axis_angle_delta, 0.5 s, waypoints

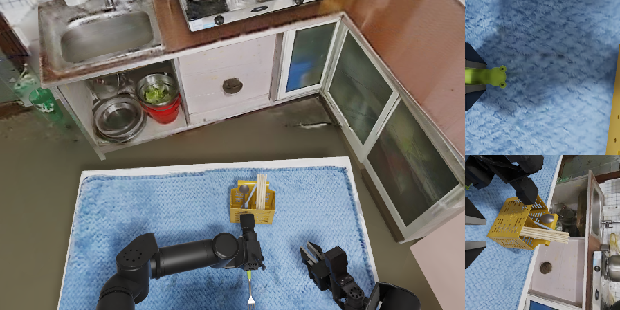R 359 -187 236, 75 43 -50, 49 -87 0, 18. L 362 -24 16, 0 0 -100, 9 -100 0, 17. Camera 67 10 1285, 50 2 -87, 3 -100 -1

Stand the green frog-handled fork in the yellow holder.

right position: 0.0 0.0 0.0; rotation: -0.66 0.61 0.43 0.1; gripper: 1.8
left position: 6.8 1.2 13.1; rotation: -0.27 -0.91 -0.31 31.0; gripper: 0.0
